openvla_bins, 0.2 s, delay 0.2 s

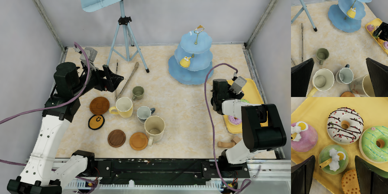R 428 1 1030, 66 -25 71, 67 62 -41, 65. L -125 -83 771, 63 -53 56, 75 26 -60, 89. Camera 950, -4 -49 -87

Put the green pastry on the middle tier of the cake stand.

128 130 131 128 128 128 188 128 128 128 128 128 128 254
